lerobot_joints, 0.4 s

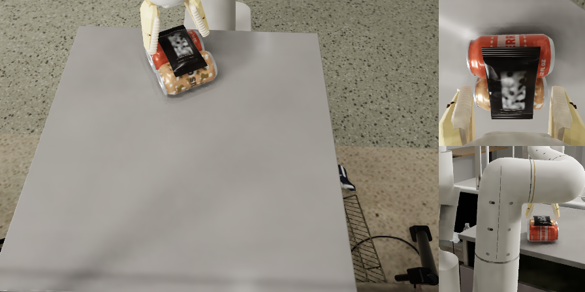R joints 53 -5 -20 86 -4 86 -173, 569 -54 89, 13 7 -99, -45 89 0, 95. Camera 1021 39 523, -45 -1 -89, -2 100 1
{"j1.pos": 52.9, "j2.pos": -4.7, "j3.pos": -19.9, "j4.pos": 86.2, "j5.pos": -3.7, "j6.pos": 85.6, "j7.pos": -173.1, "grip.pos": 58}

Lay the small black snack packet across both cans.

{"j1.pos": 54.0, "j2.pos": -3.6, "j3.pos": -21.0, "j4.pos": 76.0, "j5.pos": -3.4, "j6.pos": 93.9, "j7.pos": -173.8, "grip.pos": 75}
